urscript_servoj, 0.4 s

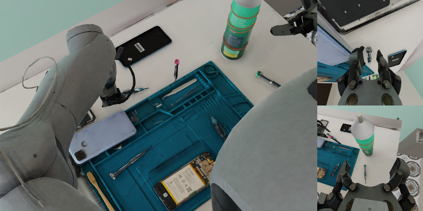R joints -108 -78 125 -133 -51 -28 63, 352 -352 198, 78 20 -59, 24 -97 0, 121. L joints 18 -78 1 -54 -113 48 31, 504 46 22, 14 -18 -97, 93 -31 19, 34. Camera 29 236 858, 39 -28 -88, -58 -82 0
servoj([-1.8866, -1.3680, 2.1850, -2.3281, -0.8826, -0.4973, 1.1016]) # right
rq_move(0) # right
servoj([0.3083, -1.3665, 0.0108, -0.9415, -1.9739, 0.8423, 0.5358]) # left
rq_move(184) # left

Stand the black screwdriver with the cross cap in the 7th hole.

servoj([0.2681, -1.3824, 0.1182, -0.9207, -2.0316, 0.7979, 0.4899]) # left
rq_move(183) # left
